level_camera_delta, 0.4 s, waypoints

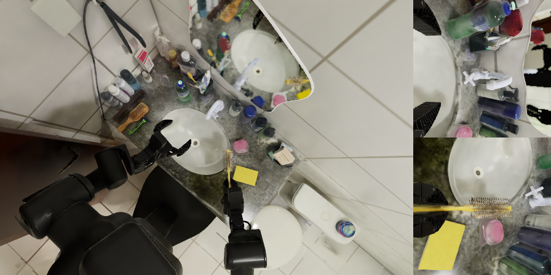R 93 1000 -98, -3 80 59, 100 0 6, 11. L -110 940 127, 59 58 57, 69 1 -72, 105. Camera 1070, -1 100 10, 100 1 0

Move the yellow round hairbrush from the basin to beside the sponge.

R589501436495552502489 L637528460496534506500
